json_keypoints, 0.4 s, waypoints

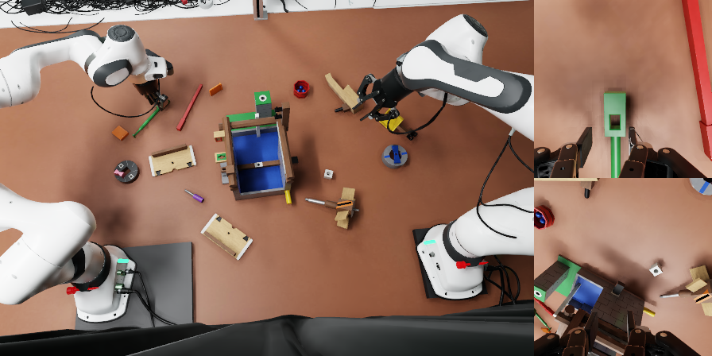R 351 -258 272, -4 50 -87, -83 -49 -25, 35. L 575 395 29, -2 2 -100, -62 -79 0, 42. Camera -165 28 1171, 35 -1 -94, -6 -100 -1
{"right": {"points": [355.3, -317.7, 376.2, 373.9, -244.7, 278.9, 328.2, -271.7, 265.3]}, "left": {"points": [577.4, 392.9, 148.6, 555.3, 370.8, 28.6, 593.7, 419.9, 28.7]}}

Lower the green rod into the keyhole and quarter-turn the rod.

{"right": {"points": [355.1, -317.9, 376.3, 373.4, -245.0, 278.9, 328.2, -271.7, 265.5]}, "left": {"points": [577.1, 388.2, 137.2, 556.1, 365.2, 17.2, 594.5, 414.3, 17.3]}}
